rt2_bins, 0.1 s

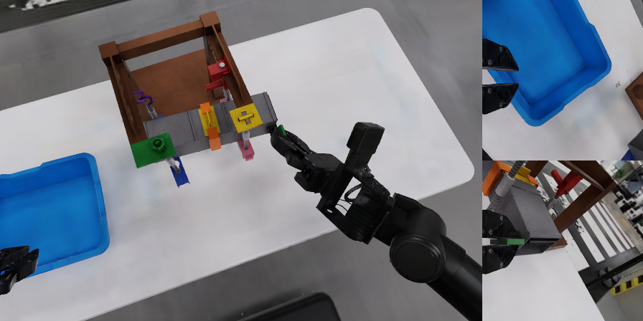R 487 -155 159, 87 23 -43, -4 -84 -54, 7. L 406 370 167, 38 -26 -89, -57 -83 0, 15. Camera 227 17 817, 33 -11 -94, -32 -95 0

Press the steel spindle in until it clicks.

0 128 129 128 113 129 128 255 128 128 128 128 128 128 218
